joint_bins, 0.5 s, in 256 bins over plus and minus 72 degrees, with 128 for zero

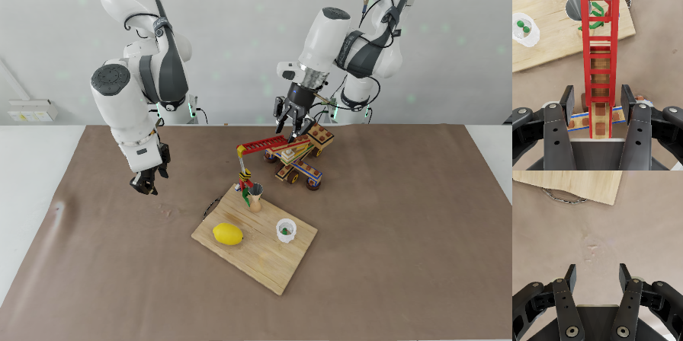R joints 18 6 -10 -102 1 110 -61, 590 -306 219, 0 0 -100, 94 -35 0, 56. L joints -57 -15 13 -132 1 141 11, 435 46 243, 27 -29 -92, -77 -63 -3, 50. Camera 1043 -50 897, -59 1 -81, 1 100 1

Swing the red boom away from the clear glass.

128 128 128 128 128 128 128 163 129 128 127 128 128 129 127 147
